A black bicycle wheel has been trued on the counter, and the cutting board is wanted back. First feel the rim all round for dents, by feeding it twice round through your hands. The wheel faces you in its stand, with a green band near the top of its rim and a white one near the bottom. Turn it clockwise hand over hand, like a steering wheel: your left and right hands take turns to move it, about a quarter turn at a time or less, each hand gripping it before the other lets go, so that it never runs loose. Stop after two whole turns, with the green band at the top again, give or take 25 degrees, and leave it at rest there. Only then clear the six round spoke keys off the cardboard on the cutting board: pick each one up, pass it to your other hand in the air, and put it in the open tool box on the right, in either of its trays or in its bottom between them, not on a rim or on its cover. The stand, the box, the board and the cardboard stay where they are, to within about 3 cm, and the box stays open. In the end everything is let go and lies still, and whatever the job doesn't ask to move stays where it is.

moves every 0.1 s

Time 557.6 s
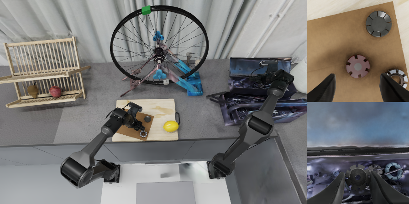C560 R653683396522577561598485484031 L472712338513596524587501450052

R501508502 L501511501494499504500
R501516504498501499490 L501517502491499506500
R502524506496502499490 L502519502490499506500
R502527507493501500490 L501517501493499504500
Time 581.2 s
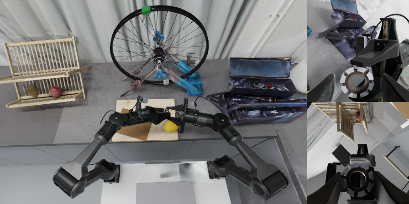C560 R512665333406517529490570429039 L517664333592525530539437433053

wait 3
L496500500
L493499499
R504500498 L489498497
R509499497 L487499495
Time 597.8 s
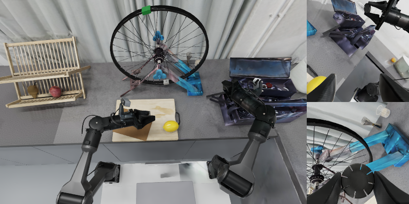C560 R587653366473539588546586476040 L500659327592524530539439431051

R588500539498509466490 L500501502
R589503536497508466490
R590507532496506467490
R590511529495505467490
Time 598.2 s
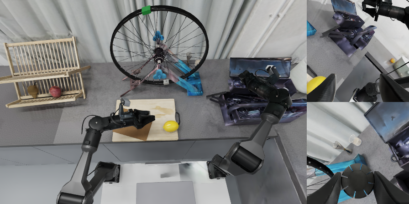C560 R613657378490551585571564470040 L500659327592524530538438432051

R589516525493504469490
R587519522492503470490
R586522517492503471490
R584523514491502471490
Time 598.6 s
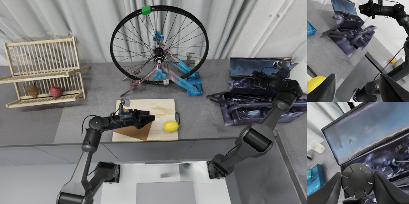C560 R639669387502563577586539466040 L500659327592524530538438432051

R582521513492501471490
R581517512492500471490
R574511510494499472490
R567505508496499473490
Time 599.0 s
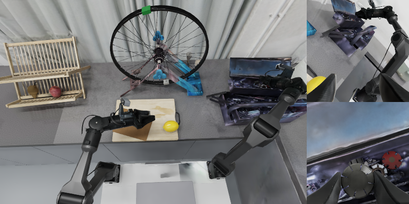C560 R662684392512572568594515468040 L500659327592524530538438432051

R553495505498500477490
R542486504501501479490
R528476501503502483490
R518469499505503486490
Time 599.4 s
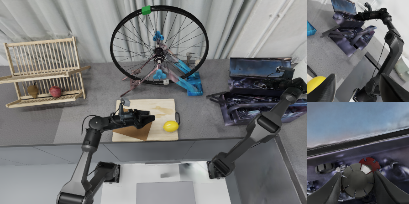C560 R671692394516575565596504472040 L500659327592524530538438432051

R513465499506504487490
R511465498507504488490
R510465498507504488490
R510465498507504488490
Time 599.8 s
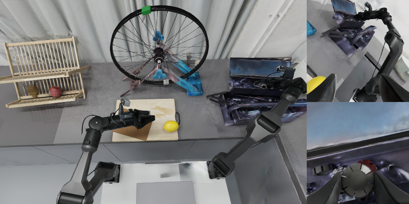C560 R673690394519573566596501471040 L500659327592524530538438432051

R509469498506503490490
R506478499504502493490
R504488500502502496490
R503494500
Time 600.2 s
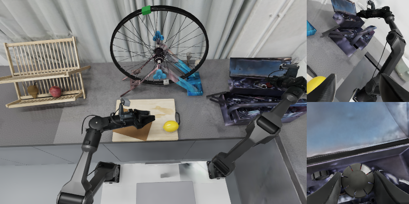C560 R674684394525569568595496469040 L500659327592524530538438432051

R502496501
R500498501
hold
hold
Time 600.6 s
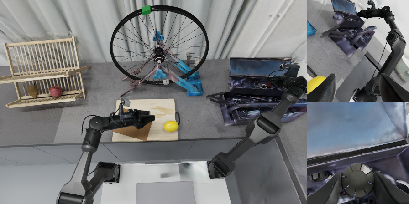C560 R675683394526569568595495469040 L500659327592524530538438432051

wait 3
R500504502500499501490
R501508504
R502516506497498502490
R503524508495498503490
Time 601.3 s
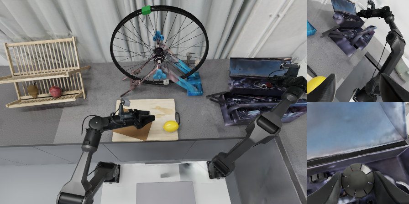C560 R676684395526569568595495468040 L500659327592524530538438432051

R502528508492498504490
R501529506491498505490
R500526504490499505490
R500523503491500505490
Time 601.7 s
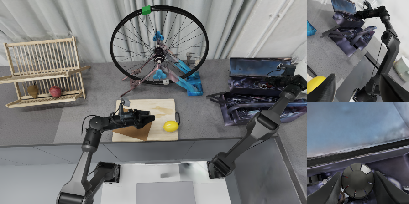C560 R677691398524574563595495470040 L500659327592524530538438432051

R499517501493500504490
R498513499495499503490
R497509497497499502490
R497507497497499501490
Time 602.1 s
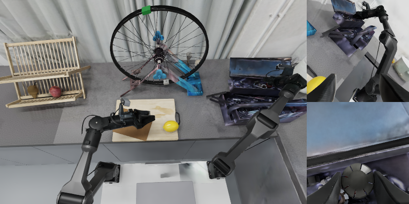C560 R677693398523576560595496469040 L500659327592524530538438432051

R497507497497499501490
R498505498
R498504498
R498504498
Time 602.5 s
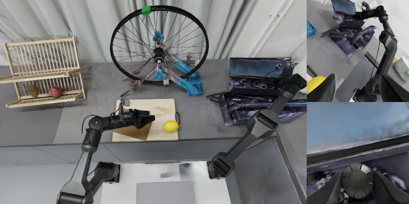C560 R677694398522577560595496470040 L500659327592524530538438432051

R498503499
R499502500
hold
hold
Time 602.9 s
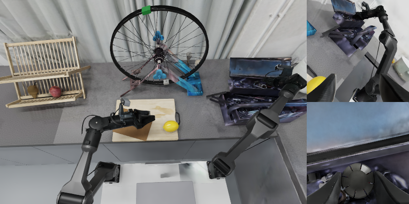C560 R676694397522578559595496470040 L500659327592524530538438432051

hold
hold
R501501500500500500515
R500500500500500500515
R500500500500500500512
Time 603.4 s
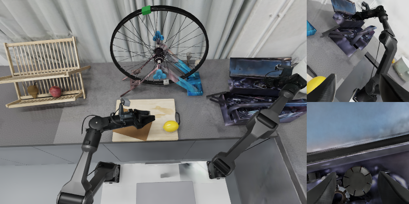C560 R676694397522578559595496470052 L500659327592524530538438432051

hold
hold
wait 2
R499493498503500499500
R498485495505500499500
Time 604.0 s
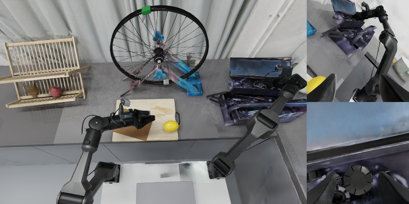C560 R676695397521578559596496471053 L500659327592524530538438432051

R497473492509500497500
R497462490512501495500
R496458486512502495500
R494458483511503495500
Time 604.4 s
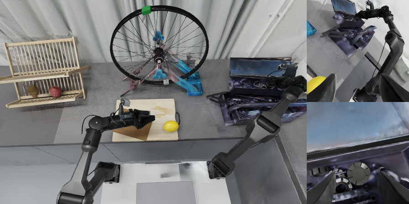C560 R674685393524572565595495471053 L500659327592524530538438432051

R493466484508503496500
R494474487506502497500
R496480489505502498500
R497484490504502499500
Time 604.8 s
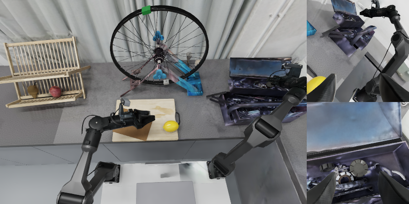C560 R671676388527568568595493469053 L500659327592524530538438432051

R500490494503502500500
R502494498503502500500
R503498500503501501500
R503500500
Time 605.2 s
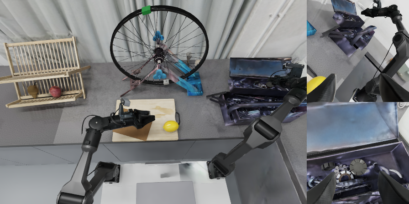C560 R670674387528567569595492469053 L500659327592524530538438432051

R503500501
R503500501
R503499501
R503499501
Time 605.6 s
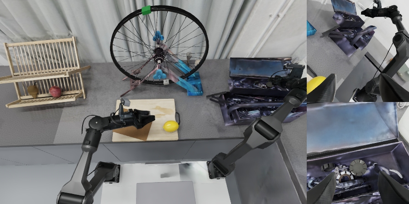C560 R671674387528566570595494468053 L500659327592524530538438432051

R502499501
hold
hold
hold
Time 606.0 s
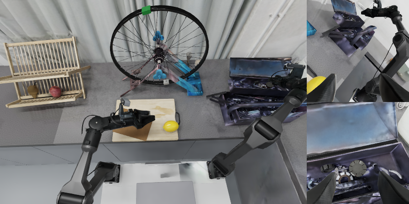C560 R671674387528566570594494468053 L500659327592524530538438432051

hold
hold
hold
hold
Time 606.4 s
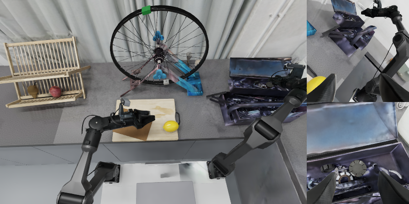C560 R671674387528566570594494468053 L500659327592524530538438432051

hold
hold
hold
hold
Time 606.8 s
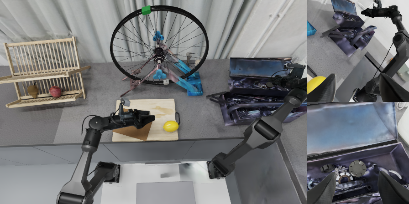C560 R671673387528566570594494468053 L500659327592524530538438432051

done
